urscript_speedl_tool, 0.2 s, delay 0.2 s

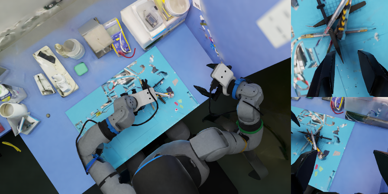R 195 792 129, -69 60 41, 54 5 84, 82. L -14 903 53, 33 93 14, 36 1 -93, 32. Camera 984, 0 100 8, 100 0 0

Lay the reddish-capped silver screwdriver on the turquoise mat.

speedl(in_tool([0.000, 0.000, 0.000, 0.00, 0.00, 0.00]), a=5) # right
rq_move(0) # right
speedl(in_tool([0.078, -0.014, 0.022, -0.18, -0.34, 0.59]), a=5) # left
rq_move(159) # left
